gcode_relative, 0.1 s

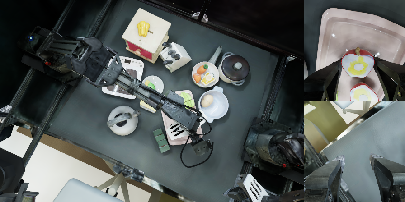R -230 -310 171, -48 32 -82, 57 82 -1, 41. L -58 -115 20, -2 -16 -99, -80 59 -8, 46. Camera -120 8 721, 14 6 -99, 40 -92 0

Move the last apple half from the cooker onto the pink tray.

T1 G91 G1 X0.0 Y0.0 Z0.0 A0.0 B0.0 C0.0 S41.8
T2 G91 G1 X-0.1 Y-0.6 Z0.1 A0.0 B0.0 C0.0 S41.5
